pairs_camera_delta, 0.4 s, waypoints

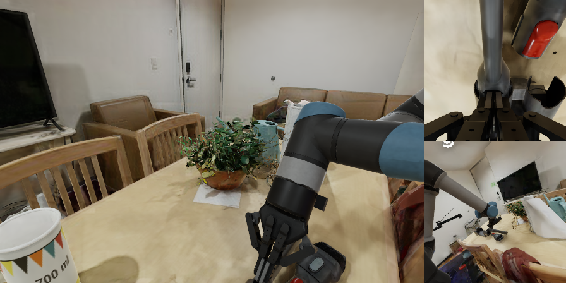R 88 218 349, -39 92 -10, 74 24 -63, 1. Camera 411, 0 -93 -37

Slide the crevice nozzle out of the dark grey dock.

position x=+9 y=-3 z=+8 rotation rx=+0.3 ry=-0.2 rz=-0.4 grip=-1
